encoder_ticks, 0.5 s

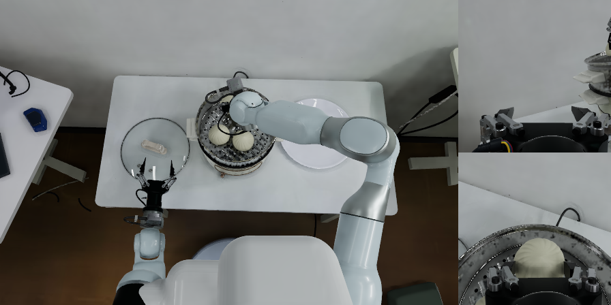R joints 42 77 -95 79 144 -21 36, 640 32 222, 48 17 -86, 35 -94 1, 71. L joints 96 -84 -40 -112 5 -10 5, 433 284 186, 100 -1 -7, -2 -97 -25, 90. Camera 76 22 1345, 32 1 -95, 2 -100 -1
2523,2927,965,2949,3684,1805,2458,71,3140,1092,1593,778,2108,1929,2105,90

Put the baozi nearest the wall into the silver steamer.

2454,2945,994,2918,3648,1818,2478,68,3140,1092,1593,778,2108,1929,2105,90
